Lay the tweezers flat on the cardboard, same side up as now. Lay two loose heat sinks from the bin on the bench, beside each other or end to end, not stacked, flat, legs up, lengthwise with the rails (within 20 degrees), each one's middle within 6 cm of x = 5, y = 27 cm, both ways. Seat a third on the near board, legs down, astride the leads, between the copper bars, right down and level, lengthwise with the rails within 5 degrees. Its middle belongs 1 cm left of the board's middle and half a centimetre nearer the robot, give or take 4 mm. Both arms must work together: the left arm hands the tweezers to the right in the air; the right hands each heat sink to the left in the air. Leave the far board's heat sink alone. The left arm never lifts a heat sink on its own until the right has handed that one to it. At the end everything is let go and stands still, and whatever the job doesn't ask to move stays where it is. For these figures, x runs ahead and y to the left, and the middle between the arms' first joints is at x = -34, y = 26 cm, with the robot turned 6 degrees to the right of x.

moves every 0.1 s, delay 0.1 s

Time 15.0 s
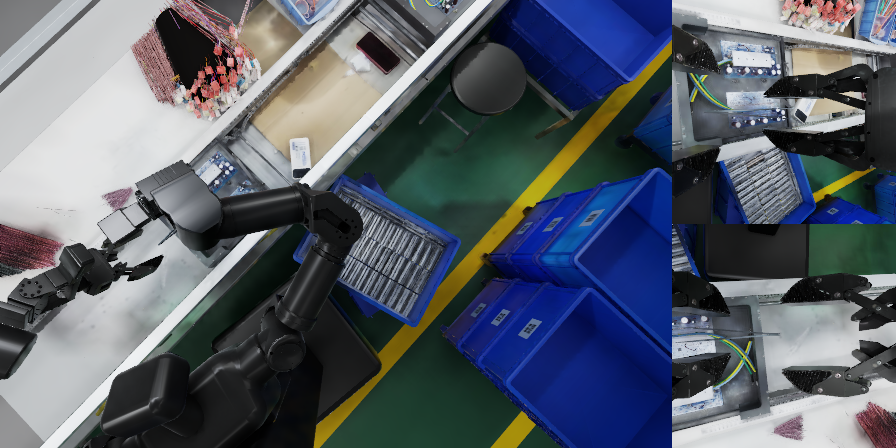C585 R400708270466591478437495578012e494676274 L387707261546577544565505424041e337637155

hold
R500500502501501500490e500499500
R500500508501503500490e502499499
R500500517501506502490e505498497
R501499528500509504490e510499495
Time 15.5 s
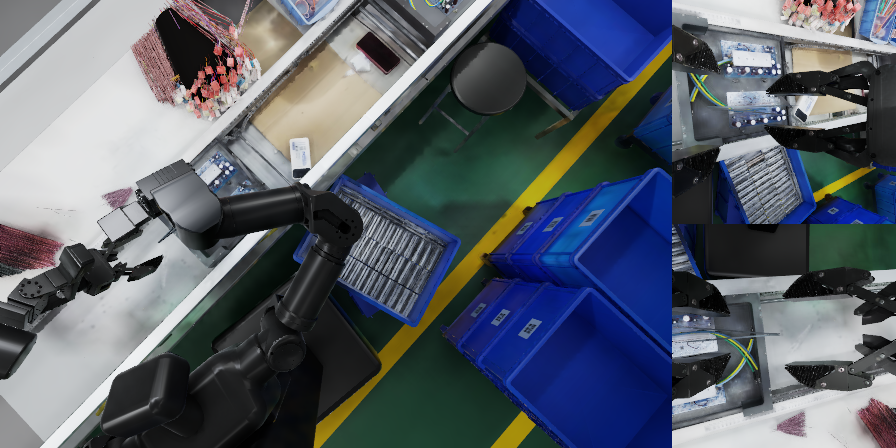C585 R400708273465591480439494579012e495676274 L387707261546577544565504424041e337637155

R504498536500512505490e513499494
R507498544501515505490e514500493
R511497552501518506490e516501492
R515498559501520508490e518502491
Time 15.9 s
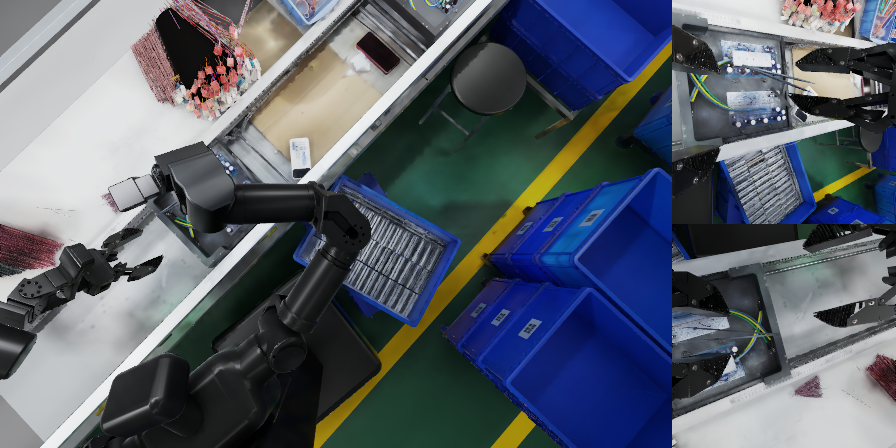C585 R402707289455589489456489589012e500676271 L387707261546577544565504424041e337637155

R522500565501522509490e521505490
R530502569500524510490e521508489
R537505572500525510490e521511489
R544509574500526510490e520514490
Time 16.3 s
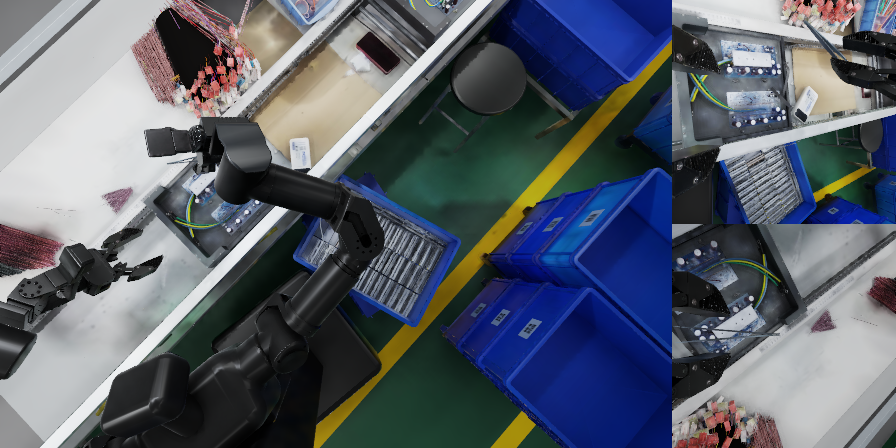C585 R411708316443582507489483598012e508679267 L387707261546577544565504424041e337637155

R550515572499527511490e519517490
R556523570499528511490e518520491
R560531566498528510490e515522492
R560539560497527509490e511524494
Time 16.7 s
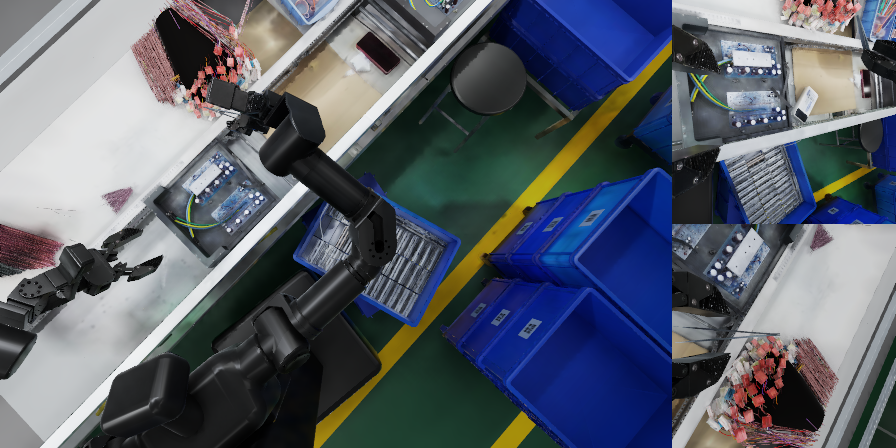C585 R432715347438572531530485594012e515686263 L387707261546577544565504424041e337637155

R560546554496527508490e508525496
R558555546495526507490e505526497
R554560539495524505490e501528499
R547565531494522504490e497531502
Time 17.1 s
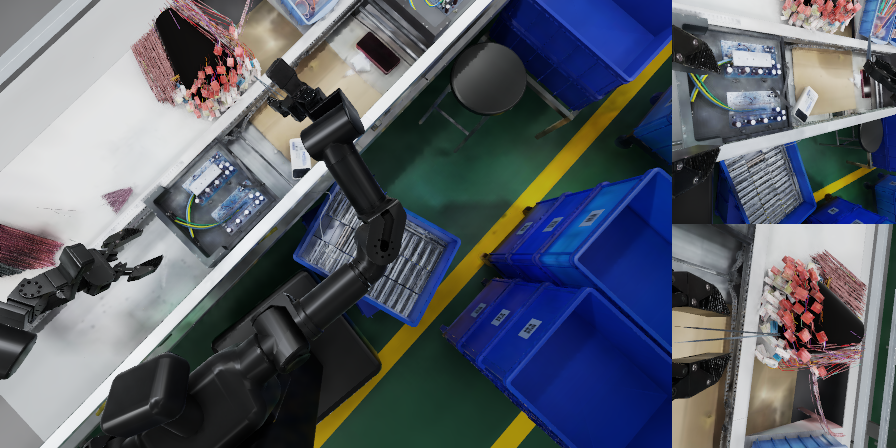C585 R456734368446568550564494577012e518696262 L387707261546577544565504424041e337637155

R540568527494522503490e493531504
R533570518493520502490e491527505
R525561513494517500490e489522506
R520558509494515499490e487520507
